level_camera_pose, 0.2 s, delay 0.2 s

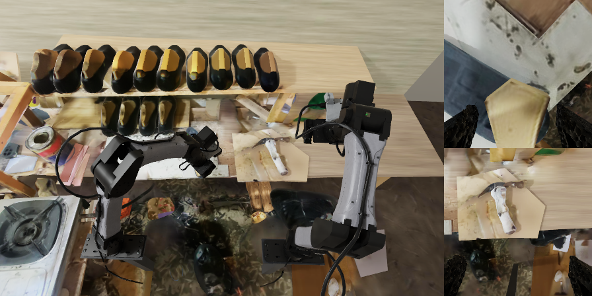R 311 593 433, -1 88 48, 100 2 -3, 94. L -58 887 475, 17 97 18, 69 2 -73, 69. Camera 917, 2 84 54, 100 -2 0
R578648358499588548600502497094 L486722369517597518569502427069

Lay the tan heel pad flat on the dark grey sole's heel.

L485720368517597517570500428070
